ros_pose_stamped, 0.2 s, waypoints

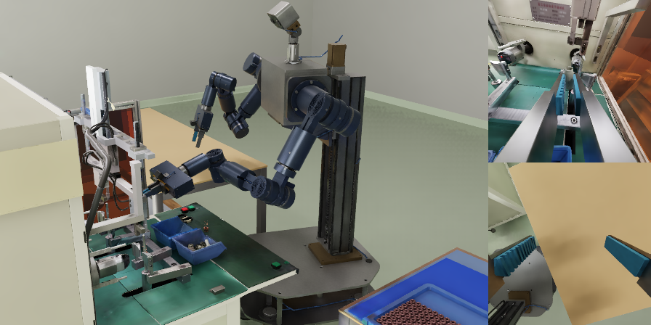R 379 -423 120, 30 2 -95, 0 -100 -2, 92. L 690 293 182, 89 36 -27, 40 -91 13, 10. Base. Camera 793 2011 917, -24 -91 -34, -97 26 0
right_pose: {position: {x: 0.3790, y: -0.4228, z: 0.1202}, orientation: {x: -0.988, y: 0.004, z: -0.154, w: 0.009}}
right_gripper: {position: 0.0916}
left_pose: {position: {x: 0.6903, y: 0.2927, z: 0.1825}, orientation: {x: -0.771, y: -0.201, z: -0.600, w: 0.074}}
left_gripper: {position: 0.0097}
base: {forward: 0.0000, left: 0.0000, turn_left: 0.000}

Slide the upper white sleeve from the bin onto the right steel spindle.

right_pose: {position: {x: 0.3790, y: -0.4229, z: 0.1203}, orientation: {x: -0.988, y: 0.004, z: -0.154, w: 0.010}}
left_pose: {position: {x: 0.7135, y: 0.2937, z: 0.1923}, orientation: {x: -0.731, y: -0.163, z: -0.656, w: 0.088}}
left_gripper: {position: 0.0049}
